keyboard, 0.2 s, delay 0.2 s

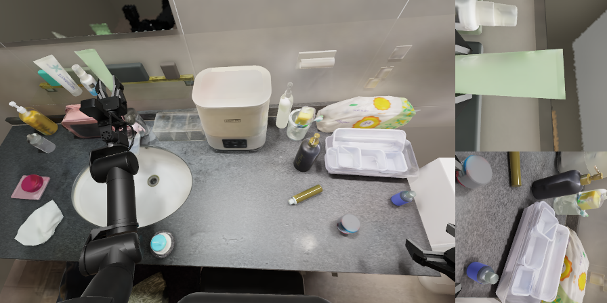R 443 630 75, -24 60 77, 95 -1 30, 107. L -456 497 551, -19 -26 95, 98 -1 19, 41. Camera 792, -9 88 46, 100 10 0

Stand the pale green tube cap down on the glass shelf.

L> f3 x41
